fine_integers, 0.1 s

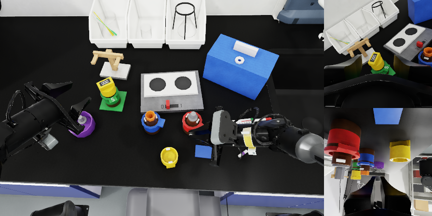R 228 -50 109, 17 86 -48, -99 16 -6, 8. L 279 252 240, 81 -39 -43, -55 -78 -32, 56. Camera -9 4 697, 48 6 -87, 4 -100 -4
22789,-5038,10911,-14390,16291,7785,838,27949,25232,23958,24071,-10306,16434,5566

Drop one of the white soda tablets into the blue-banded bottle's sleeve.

26096,1638,13866,-13573,16774,8756,0,28260,25400,23765,24129,-10057,16285,5592
